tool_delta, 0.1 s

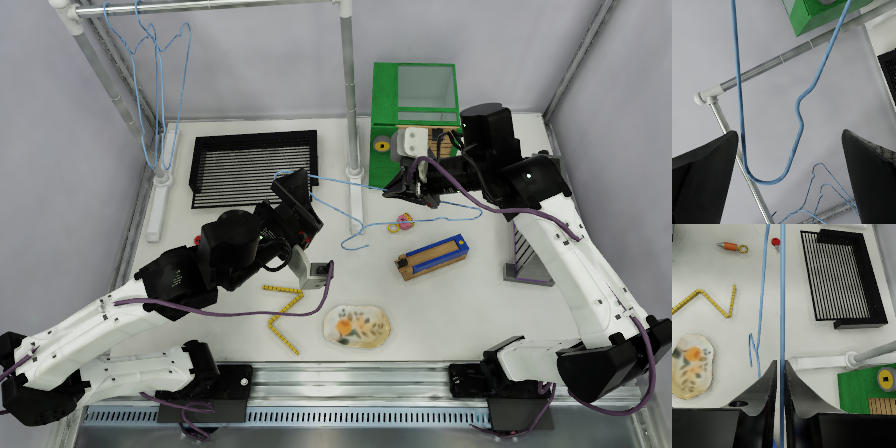R 64 628 427, -91 38 17, 8 -23 97, 4. L -92 607 410, 60 30 74, -39 92 -6, 86. Camera 980, -4 87 50, 100 4 0

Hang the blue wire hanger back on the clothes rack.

R500500500500500500496 L496490511504499500501
